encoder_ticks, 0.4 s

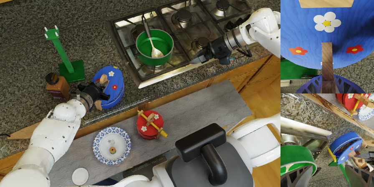R joints 94 -29 -99 -100 -77 -44 -51, 405 -252 223, 30 65 -70, -55 71 43, 41. L joints -53 -36 78 -110 79 7 15, 531 127 118, 58 -62 -52, 73 68 1, 14. Camera 1 194 977, 42 -20 -89, -43 -90 0
3120,1714,922,908,1168,1546,1466,41,1443,1636,2939,802,2946,2128,2216,14

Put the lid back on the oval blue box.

3120,1714,922,908,1168,1546,1466,42,1433,1603,2933,806,2921,2074,2218,0
